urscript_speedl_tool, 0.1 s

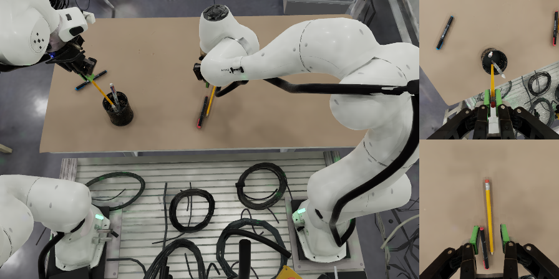R 29 995 668, 1 100 0, 97 -1 -23, 31. L -335 792 558, 15 99 4, 94 -13 -31, 6. Camera 1049, 1 91 42, 100 -1 0

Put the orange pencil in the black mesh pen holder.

speedl(in_tool([0.000, 0.000, 0.000, 0.00, 0.00, 0.00]), a=5) # right
rq_move(156) # right
speedl(in_tool([-0.009, -0.013, 0.121, 0.00, 0.00, 0.00]), a=5) # left
rq_move(255) # left
